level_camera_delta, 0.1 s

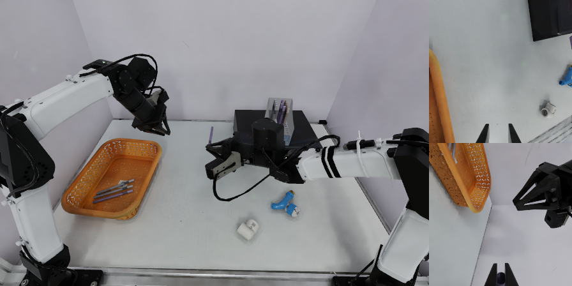R -8 439 479, -88 21 43, -15 -97 18, 7. L -153 431 543, 42 88 21, 90 -37 -22, 18. Camera 668, 1 66 75, 100 -1 0

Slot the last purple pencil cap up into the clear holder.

R569440525462520525493 L414531483512538522498
